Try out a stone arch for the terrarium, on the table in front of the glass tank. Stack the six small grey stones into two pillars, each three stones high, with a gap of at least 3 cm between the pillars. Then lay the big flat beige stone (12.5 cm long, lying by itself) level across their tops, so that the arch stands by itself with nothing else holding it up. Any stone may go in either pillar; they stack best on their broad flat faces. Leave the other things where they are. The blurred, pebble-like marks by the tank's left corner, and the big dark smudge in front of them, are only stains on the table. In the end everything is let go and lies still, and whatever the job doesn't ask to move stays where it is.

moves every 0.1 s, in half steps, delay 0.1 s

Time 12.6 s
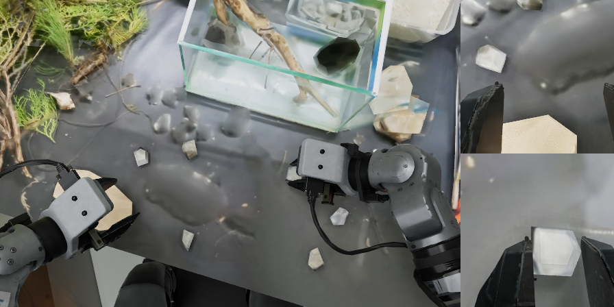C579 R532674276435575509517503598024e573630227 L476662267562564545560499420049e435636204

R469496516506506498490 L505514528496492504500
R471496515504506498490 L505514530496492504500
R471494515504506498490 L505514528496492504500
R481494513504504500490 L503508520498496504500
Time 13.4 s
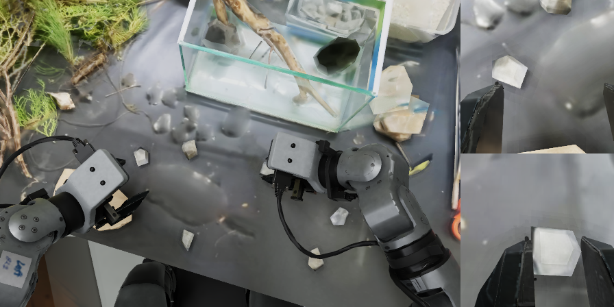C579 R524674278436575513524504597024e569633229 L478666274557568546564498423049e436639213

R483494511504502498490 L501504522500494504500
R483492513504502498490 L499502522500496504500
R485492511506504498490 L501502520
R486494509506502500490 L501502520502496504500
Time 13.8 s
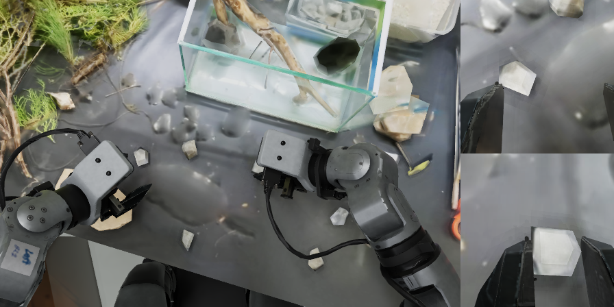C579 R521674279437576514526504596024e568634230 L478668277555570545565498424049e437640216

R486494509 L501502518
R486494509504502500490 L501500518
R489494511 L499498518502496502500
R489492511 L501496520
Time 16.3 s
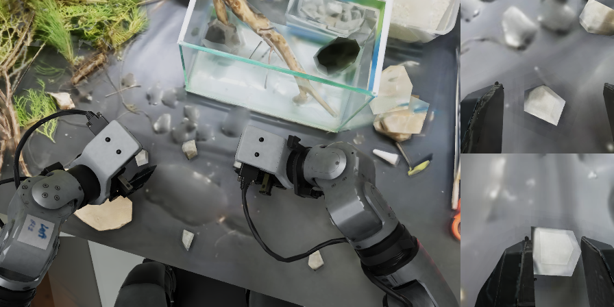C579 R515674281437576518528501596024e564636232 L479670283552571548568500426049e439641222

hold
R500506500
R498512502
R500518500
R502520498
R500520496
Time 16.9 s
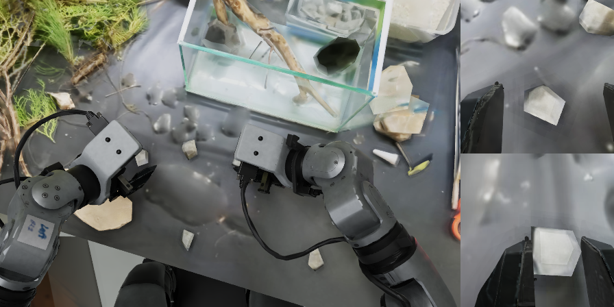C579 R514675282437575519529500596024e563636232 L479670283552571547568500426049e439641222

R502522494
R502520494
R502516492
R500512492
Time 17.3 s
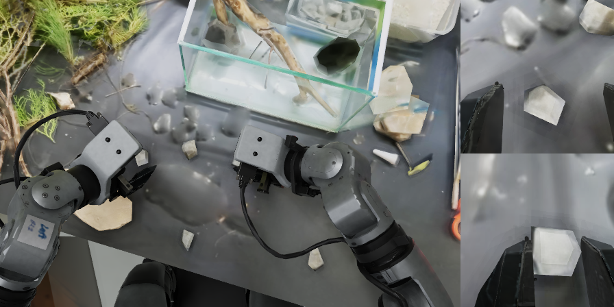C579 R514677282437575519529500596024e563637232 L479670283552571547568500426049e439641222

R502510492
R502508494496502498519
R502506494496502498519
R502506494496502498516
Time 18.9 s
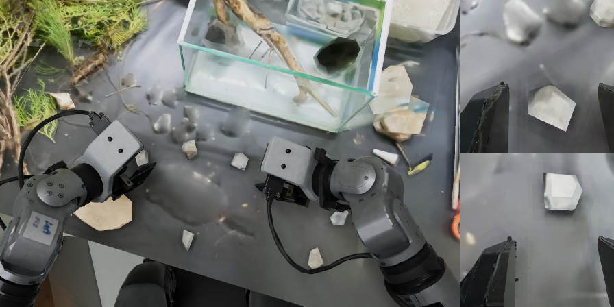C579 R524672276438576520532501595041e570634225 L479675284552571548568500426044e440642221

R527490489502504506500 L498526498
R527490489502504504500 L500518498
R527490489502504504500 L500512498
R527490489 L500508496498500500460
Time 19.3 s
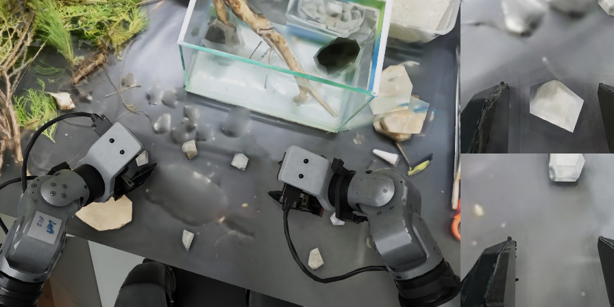C579 R529672273437575522534501594041e572633220 L479678284552571548568500426044e441642220

R529492487502504504500 L500506496498500500460
R529490487502504504505 L500506496498500500471
R529490489504504504505 L500506496498500500476
R529490489 L500506496498500500476
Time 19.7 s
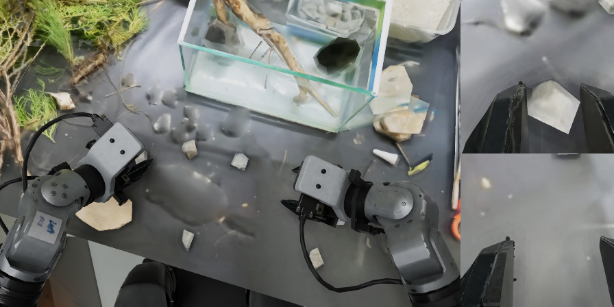C579 R534671270437574524536501593045e574631215 L479678284552571548568500426025e441642220

R527490489502504504500 L500504496498500502476
R529492489 L500494496
R531492488502504504500 L500482496
R533494486 L504472496498504500490
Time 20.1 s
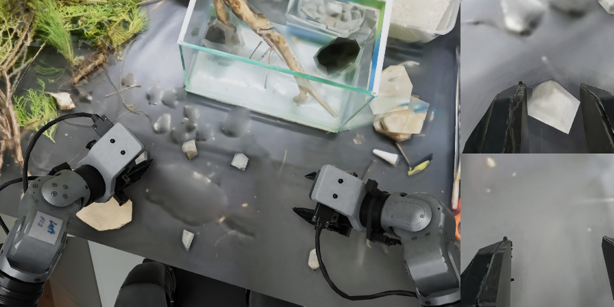C579 R538671268436572525537501593046e575629211 L479678284551572547568500427025e440642221

R531492488502504504500 L508464502502508500490
R522492493 L506470506504506498490
R522494493 L512478503502506500490
R522496491500504502500 L516480501502506500490
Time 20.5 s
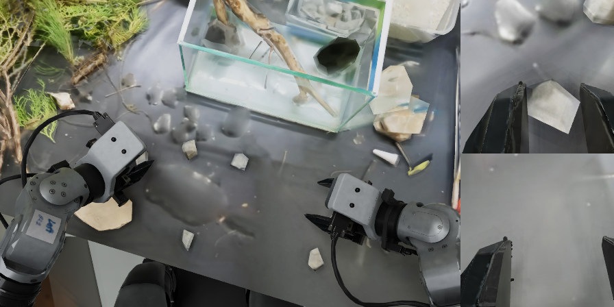C579 R542670266435571527538500592046e576628207 L480674283553572545566499425025e440641222

R524496491 L518482501502508500490
R522494493 L518486499502508498490
R522494493500504500500 L518488501502506498490
R522496491 L518488501502506500490
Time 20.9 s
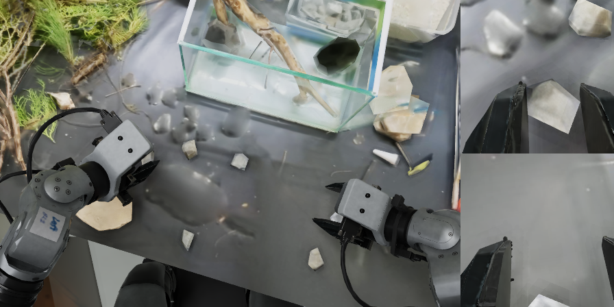C579 R545670264435571528540500592046e576627205 L483673283554572543563499422025e440641224

R520496493500504502500 L520488501504506500490
R518496495 L518490501504506500490
R518496495 L516490503
R516496493 L514490505
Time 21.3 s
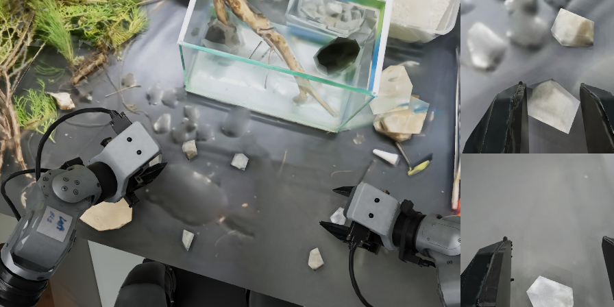C579 R547670263435570529541500591046e577626203 L486672282556572541561499420025e441641225

R516498493500504500500 L512490503504504498490
R516498493 L512492503
R516496495 L512490505504504500490
R514496495 L510490506
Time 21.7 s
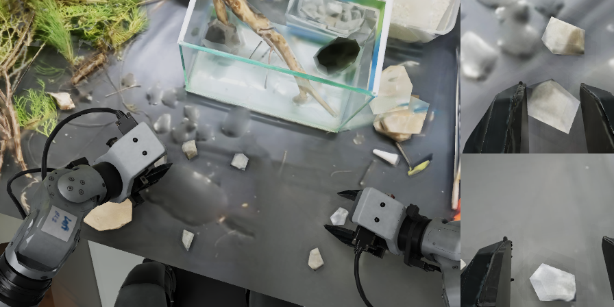C579 R548670262435570530541500591046e577626202 L488672282557572541559499419025e442642226

R514496495 L510492504502504500490
R516498493 L510492504
R516498493 L512492505
R516498493 L512492505
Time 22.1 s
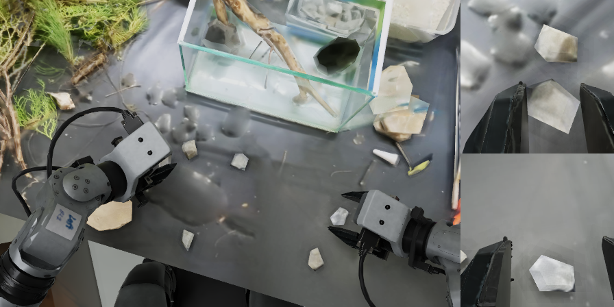C579 R550670261435570530542500591046e577625201 L489672282557572539558498419025e442642226

R516496495 L512494503504502500490
R514496495 L508494504
R512498495 L506492506
R510498498 L504490506
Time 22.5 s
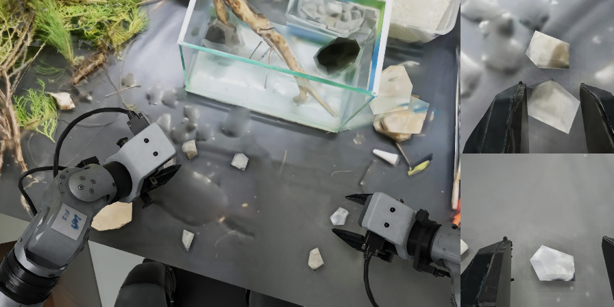C579 R551669261435570530541500591046e577625201 L491672282557572539558498418025e443642227

R508498498 L502490506
R508498498 L502490506
R506498500 L502490506
R504498500 L502492506
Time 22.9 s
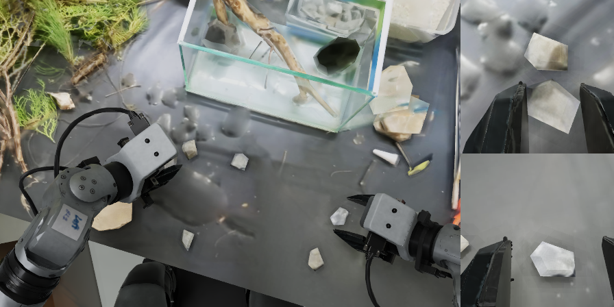C579 R552669261435570530542500591046e577624201 L491672282558572539557499418025e443642227

L500494504
L500498504
L500498502
hold
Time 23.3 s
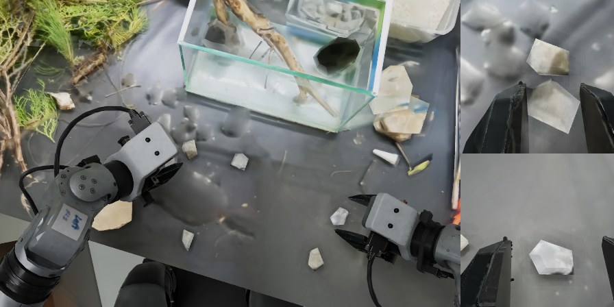C579 R552669261435570530542500591046e577624201 L491671282558571540557500418025e443642228

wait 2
L506500506
L514500509
L521504513
L520508509
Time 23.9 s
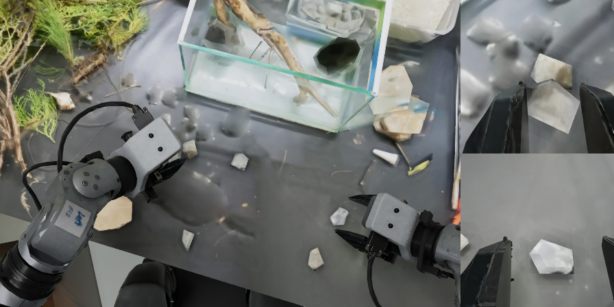C579 R552669261435570530542500591046e577624201 L493670284558570541557500418025e445642229

L518508509
L521508511
R498510500 L516512509
R498520500500498502500 L512516505
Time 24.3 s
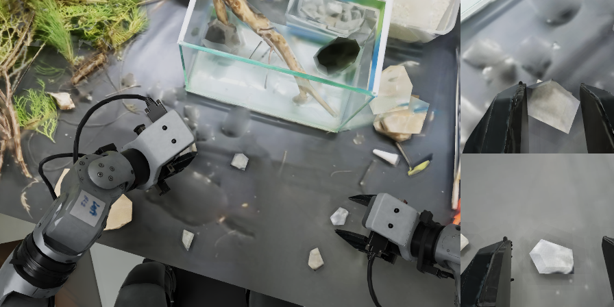C579 R552669260436570530543500591046e577625201 L497670287558570541557500418025e447643232

R496530500500494502500 L506518502
R494534498500494500500 L506516502
R494534496 L504514500
R494534496 L502510498
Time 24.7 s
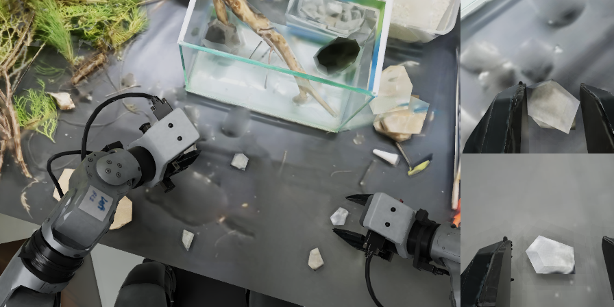C579 R552674261434570529541501591046e576627202 L498673287558571541558500418025e449643232

R494530498 L502508496
R496528498 L502506496
R496518498 L500506496
R496510500 L502506494
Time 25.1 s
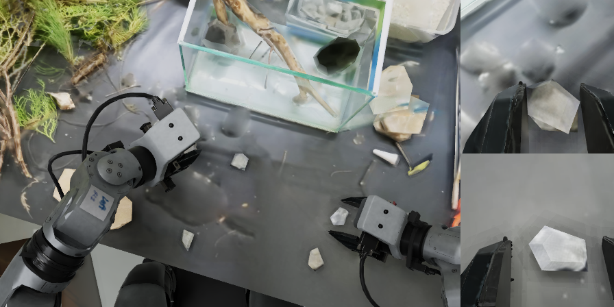C579 R552678260434570528541501591046e575628203 L498673287558571541558500418025e449643232

R494504500502496500460 L502506496
R494504500500496500460 L500504496
R494504498500496500468 L500502498498502500519
R494504498500498500472 L500500498498502500519
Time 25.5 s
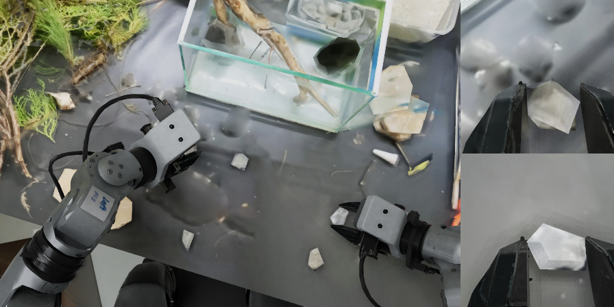C579 R552678261434570528540501592028e575629203 L498674287558571540557500418027e449643232

R496502498500498500473 L500500500498500500516
R496502498500498500473
R496492498 L496488498
R496480498 L494478496
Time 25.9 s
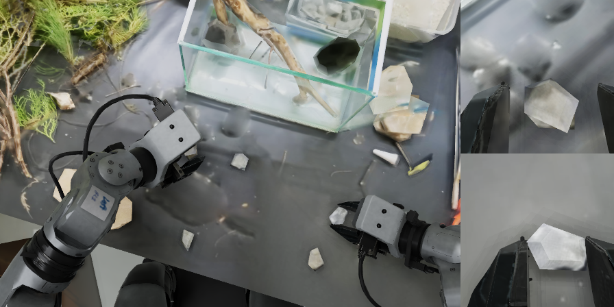C579 R551678261434570528539500592028e575628203 L497674287557572540557499418043e448643232

R492472502 L492470492
R491466512 L492468490
R485470517 L493470484500516502500
R483476519502504502490 L493474478500530502500
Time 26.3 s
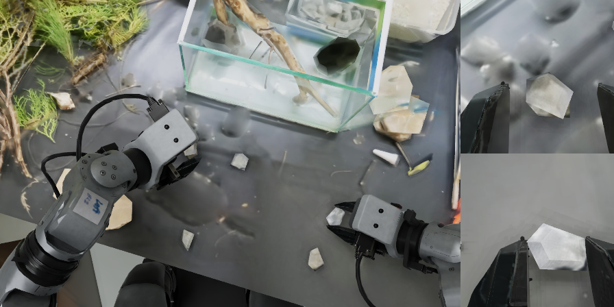C579 R549675260434570526538501592028e575628203 L496669285558572538555499417043e446641233

R479482521 L497482472498540504500
R477486521 L504486466498544502500
R473490519 L506492466498546502500
R473492517 L504498466498546502500
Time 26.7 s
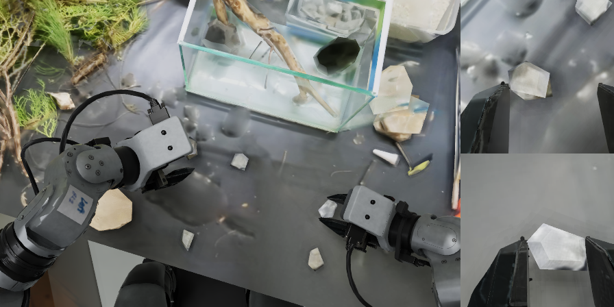C579 R545673264434570528539501592028e575628205 L495666280563574523533501406043e440636236

R473494517 L502502466498544502500
R473494517 L502502466498544504500
R473494517500502498490 L500502468498544504500
R473496517 L499504472500544506500
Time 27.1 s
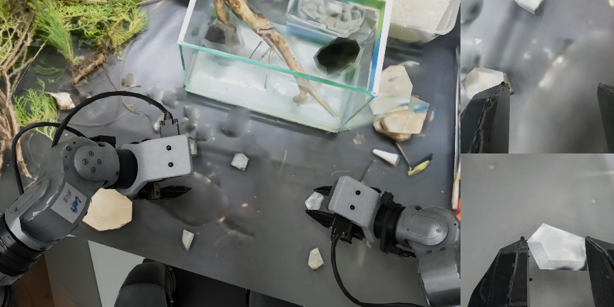C579 R540672266434569528540502592028e575630208 L496666274566575504506499400043e437632237

R473496517 L499506470500544504500
R475496517 L499506470502542504500
R475496517 L497504470502542504505
R475496517502502500490 L497504472502542506505
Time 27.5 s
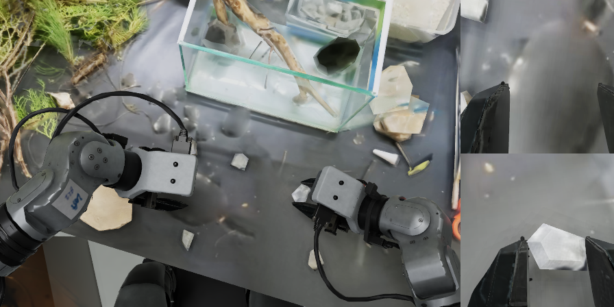C579 R535672269434570528540502591028e573632211 L497667268563577486480499402045e437630239

R473496517 L497504474502542506500
R475496517 L497504474502542506500
R483496513 L499502482502528502500
R485496511 L499502484502526502500
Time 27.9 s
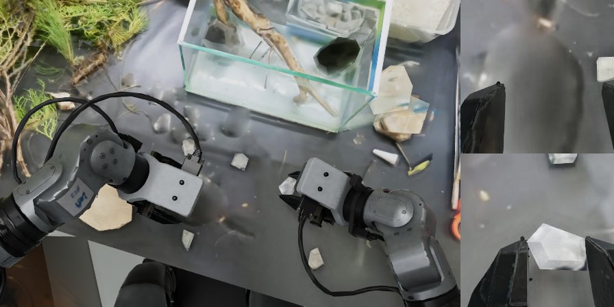C579 R531672272434570528541502591028e572633214 L497668263555579473457499410048e438629242

R483494511 L499502484502526502500
R483494513 L499502484502526502500
R485496513 L499500486502524502500
R485496513 L499500488502524502500e503484516
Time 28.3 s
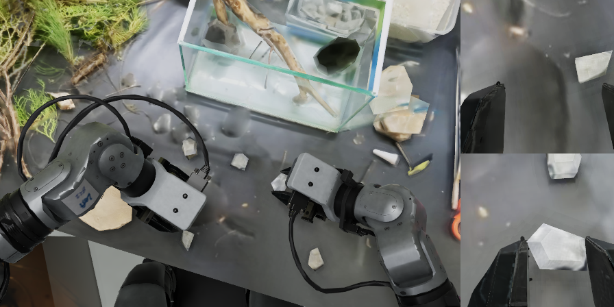C579 R528672273434570528541502591028e571634216 L496669259549580465443499418048e439628243

R485496513 L499500488502522502500e503482518
R487496511502502500490 L499502484500520500500
R489494511 L499502486500516500500
R489494511 L500498492500514500500
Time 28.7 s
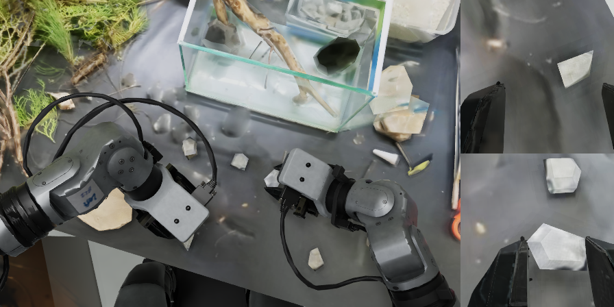C579 R526672274434570528542502591028e570635218 L496669257543581460433499426048e439626245

R489494511 L500498494502514500500
R491494510 L500498494502514500500e503484514
R491494510 L502500496502514500500e503480516
R491494510 L502498494500512500500
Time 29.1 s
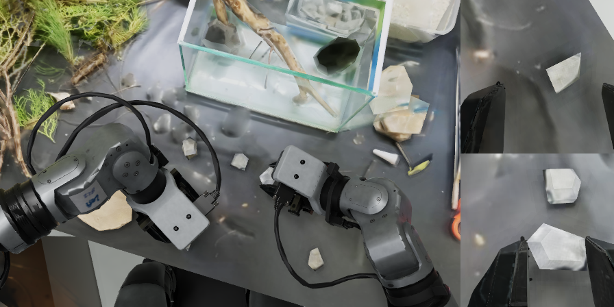C579 R524672275434570529542502591028e569636219 L496669255538582457425500433048e440625247

R490496508 L502500490498506500500
R492496510 L504498492498504498500
R492496510 L504496494500504498500
R491496510 L504498494
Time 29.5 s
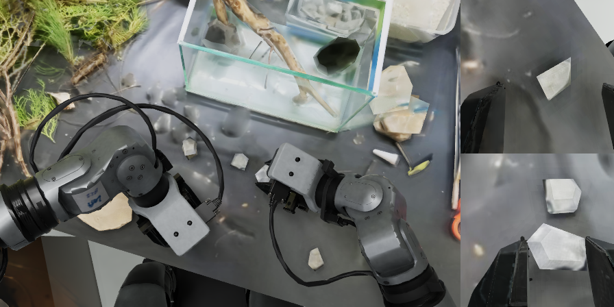C579 R523672276434570529542502591028e568636220 L496670253536582455423499436048e440623248

R491496510 L504498492500504498500e498486508
R491494510 L504498494502504498500e498484508
R494494508 L502496494
R496494506 L504496496
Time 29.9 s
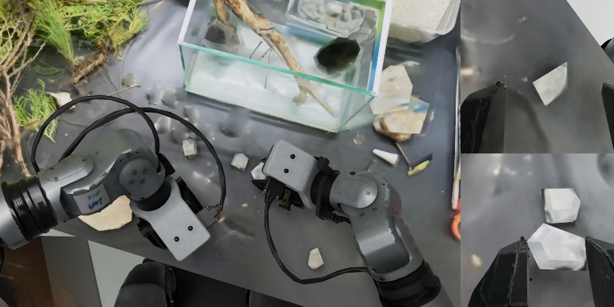C579 R521672277434570528542502591028e567637221 L496670252534582455421499439048e440622249

R498494506 L502496502
R498494506 L502496504
R496494508 L502496504
R496494508 L502496504
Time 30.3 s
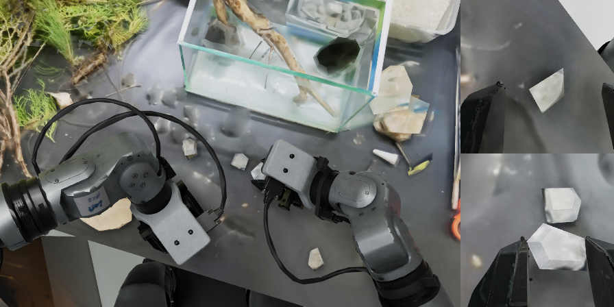C579 R521672277435570529542502591028e567637221 L496670251534582454421499439048e440622249

R498496504 L502496504
L500496504
L500498504
hold
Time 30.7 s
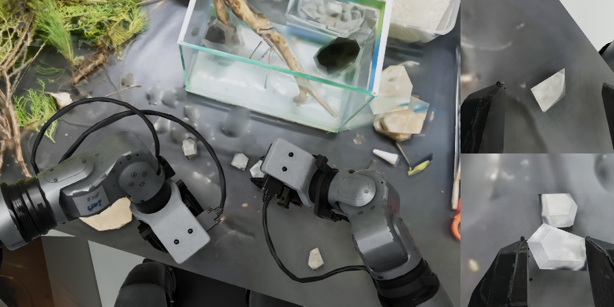C579 R521671277434570529542501591028e567637222 L496670252535582455421500438048e440622249

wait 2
R490498506
R481498513
R473500515
R473506513
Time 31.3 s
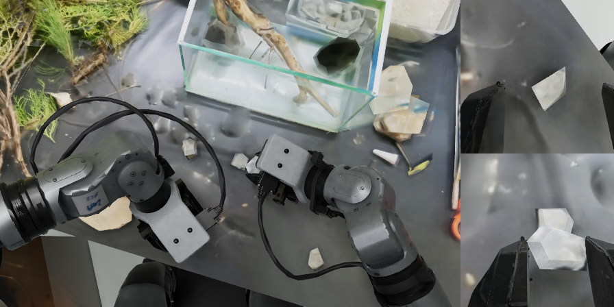C579 R518670280434569530541500591028e566637224 L496670252535582455421500438048e440622249

R479512511
R483516511
R490518504 Le500488508
R494518502 Le500488508
